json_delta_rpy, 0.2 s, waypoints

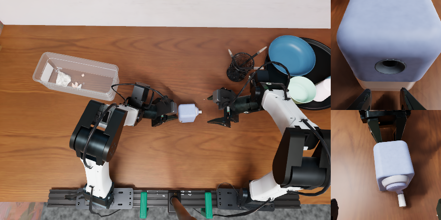R 304 -127 117, 4 81 -59, 100 -6 -2, 86. L 316 2 21, 5 -86 -51, -100 -7 2, 25. Camera 32 43 895, 33 0 -94, 1 -100 1

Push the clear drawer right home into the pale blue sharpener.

{"right": {"position": {"x": -0.1, "y": 0.0, "z": 0.1}, "rotation": {"roll": 0.0, "pitch": 0.1, "yaw": -0.1}}, "left": {"position": {"x": 1.6, "y": 18.3, "z": 17.3}, "rotation": {"roll": -0.8, "pitch": -0.9, "yaw": -0.2}, "grip": 0.35}}
